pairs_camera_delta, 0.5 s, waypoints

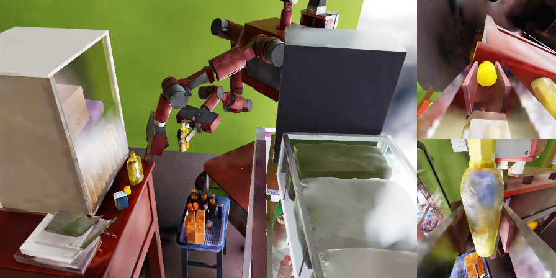R -94 -9 1237, -49 66 -57, -87 -28 42, 28. L -214 68 1157, -33 82 47, 21 55 -81, 19. Camera 1481, 0 -83 -56

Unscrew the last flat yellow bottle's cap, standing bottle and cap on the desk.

R: position x=+0 y=+0 z=+0 grip=-28 | L: position x=+0 y=+2 z=+1 rotation rx=-0.2 ry=-0.2 rz=+0.4 grip=+15
